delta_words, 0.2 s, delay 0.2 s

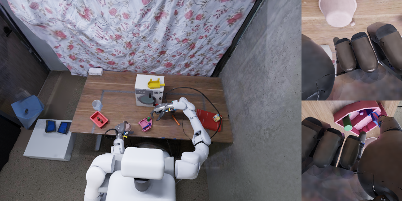R 65 1267 578, -16 91 -39, 72 -16 -67, 31, tips -63 -141 232, -63 -182 231, -25 -141 141, -5 -144 132, 11 -151 128. L -164 1312 501, 27 94 21, -60 0 80, 83, tips -82 117 216, -87 217 220, -35 149 125, -21 153 116, -2 162 108. Camera 1383, 2 86 52, 100 -2 0

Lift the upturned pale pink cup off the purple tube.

R up 2 away 1 tipaway 0 open 3t500500500i500500500 L left 9 down 7 away 6 tipaway 0 open 2t500500500i500500500m500500500
